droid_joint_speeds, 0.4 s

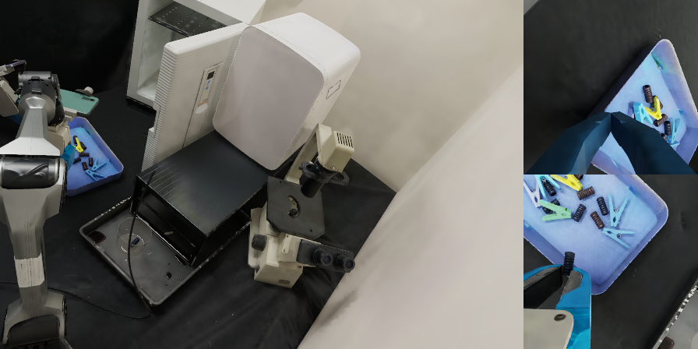R joints 58 109 -96 -9 65 163, 271 73 85, 19 16 -97, 54 -84 -3, 12. L joints 29 87 -48 -43 55 146, 329 276 47, 46 -37 -81, 53 -61 59, 0. Camera -109 -565 900, 71 23 -67, 57 -75 35

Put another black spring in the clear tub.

[-0.44, -0.62, 0.62, 0.04, -0.01, -0.17, 1.00, 0.01, 0.00, 0.00, 0.00, 0.00, 0.01, 1.00]
